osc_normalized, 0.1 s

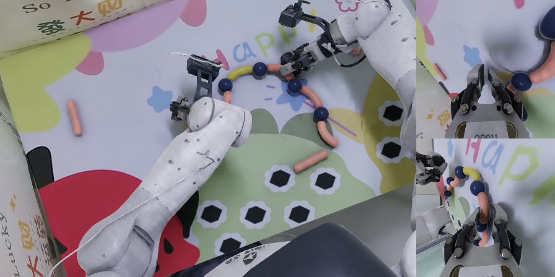R 497 -270 26, 4 76 -65, 43 -60 -67, 19. L 494 -13 28, 46 18 -87, -49 -77 -42, 6. Camera 136 64 1282, 21 -8 -97, -37 -93 0

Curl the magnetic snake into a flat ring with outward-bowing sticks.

[0.000, 0.000, 0.000, 0.000, 0.000, 0.000, 0.91, 0.000, 0.000, 0.000, 0.000, 0.000, 0.000, 0.92]
